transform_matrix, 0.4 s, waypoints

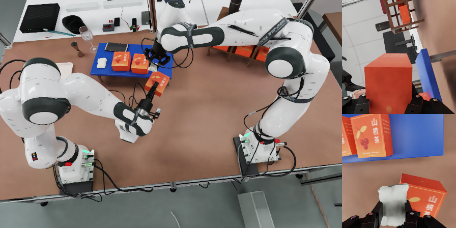R 376 30 305, -7 35 -93, -26 -91 -32, 37. L 312 32 207, 88 -48 1, 13 22 -97, 50. Camera -320 -10 1136, 43 -3 -90, -10 -99 -2
right matrix: 0.962 -0.264 -0.067 0.376 -0.225 -0.910 0.349 0.030 -0.153 -0.321 -0.935 0.305; gripper: 0.037
left matrix: -0.465 0.133 0.875 0.312 -0.847 0.219 -0.484 0.032 -0.256 -0.967 0.010 0.207; gripper: 0.050

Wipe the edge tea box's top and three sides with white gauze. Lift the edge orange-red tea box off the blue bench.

right matrix: 0.841 -0.540 -0.029 0.316 -0.480 -0.770 0.420 0.035 -0.249 -0.339 -0.907 0.308; gripper: 0.000
left matrix: -0.528 0.182 0.830 0.282 -0.774 0.298 -0.558 0.041 -0.349 -0.937 -0.016 0.216; gripper: 0.011
